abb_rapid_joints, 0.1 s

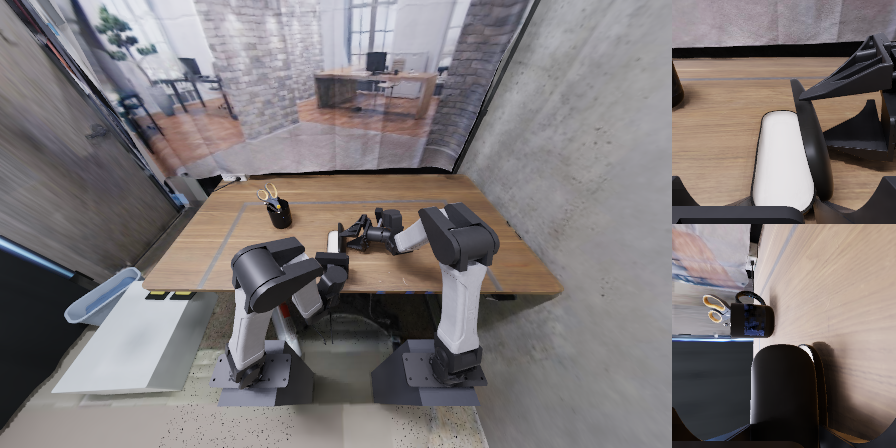R joints 12 122 55 40 -51 62, 396 -7 57, 39 88 -28, -1 -30 -95, 60. L joints -50 116 26 72 -45 -13, 326 36 9, 98 -6 -21, -6 -100 1, 57. Camera -61 22 634, 69 1 -73, 0 -100 -1
T_ROB_R: MoveAbsJ [12.0,121.6,55.2,40.1,-50.8,62.4], vmax, fine, tool0;
T_ROB_R: g_MoveTo 60.3;
T_ROB_L: MoveAbsJ [-50.1,115.8,25.9,72.3,-45.4,-13.3], vmax, fine, tool0;
T_ROB_L: g_MoveTo 57.0;

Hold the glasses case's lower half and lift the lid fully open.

T_ROB_R: MoveAbsJ [10.9,125.0,54.7,48.2,-54.6,67.7], vmax, fine, tool0;
T_ROB_R: g_MoveTo 19.3;
T_ROB_L: MoveAbsJ [-50.1,115.5,26.0,72.0,-45.4,-12.9], vmax, fine, tool0;
T_ROB_L: g_MoveTo 50.7;
